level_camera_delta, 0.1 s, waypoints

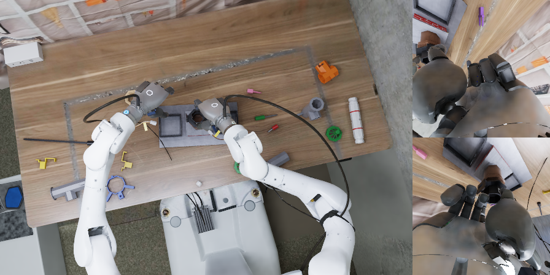R -23 1234 278, -25 97 -2, 4 -1 -100, 44, tips -53 -132 240, -52 -191 240, -11 -127 172, 11 -127 167, 23 -134 139. L -140 1180 314, 2 99 12, 22 -12 97, 62, tips -80 129 220, -80 205 221, -32 148 127, -13 151 125, 2 166 111. Camera 1384, 0 99 16, 100 0 0

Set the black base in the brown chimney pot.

R500505500499499500456i500500500 L499499500500500500501t500501500i501499500
